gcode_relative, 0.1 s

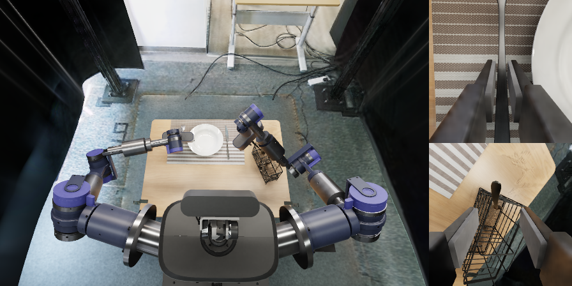R 457 -184 205, 27 -31 -91, 60 -68 41, 40. L 537 198 49, 36 -1 -93, 0 -100 1, 11. Camera -130 15 1315, 46 0 -89, 1 -100 1

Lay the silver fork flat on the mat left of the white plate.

T1 G91 G1 X0.0 Y0.0 Z0.0 A0.0 B-0.1 C-0.2 S40.0
T2 G91 G1 X0.0 Y0.2 Z-2.2 A0.4 B-0.5 C-0.5 S6.3
